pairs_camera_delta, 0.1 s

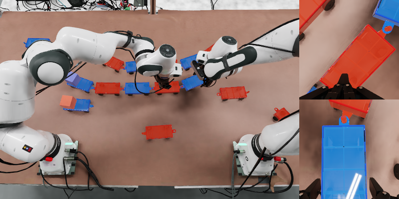R 304 -119 1121, -18 42 89, -41 -85 32, 89. L 71 -79 1075, 0 36 93, 68 68 -26, 0. Camera 1041, -1 -34 -94

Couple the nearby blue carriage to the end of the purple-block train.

R: position x=+1 y=-10 z=-26 rotation rx=+0.0 ry=+0.0 rz=+0.0 grip=+1 | L: position x=+4 y=+0 z=+7 rotation rx=+0.9 ry=+0.9 rz=-0.4
